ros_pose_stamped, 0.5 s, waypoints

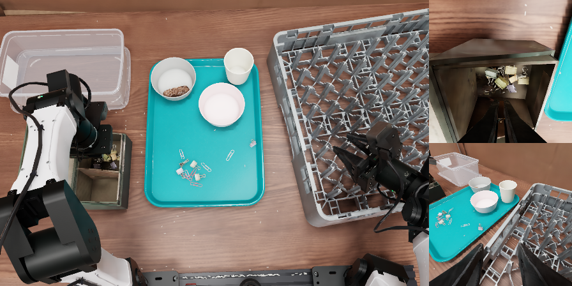R 272 -206 204, 69 60 -40, 65 -76 -2, 39. L 305 331 98, -3 0 -100, 0 -100 0, 7. Camera 61 61 906, 30 0 -95, -3 -100 -1
right_pose: {position: {x: 0.2724, y: -0.2063, z: 0.2038}, orientation: {x: -0.786, y: -0.286, z: -0.511, w: 0.196}}
right_gripper: {position: 0.0392}
left_pose: {position: {x: 0.3053, y: 0.3312, z: 0.0984}, orientation: {x: 1.000, y: 0.001, z: -0.015, w: 0.002}}
left_gripper: {position: 0.0074}

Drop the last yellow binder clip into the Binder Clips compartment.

right_pose: {position: {x: 0.2715, y: -0.2061, z: 0.2040}, orientation: {x: -0.788, y: -0.286, z: -0.510, w: 0.195}}
right_gripper: {position: 0.0398}
left_pose: {position: {x: 0.3055, y: 0.3305, z: 0.0984}, orientation: {x: 1.000, y: -0.001, z: -0.012, w: 0.003}}
left_gripper: {position: 0.0315}
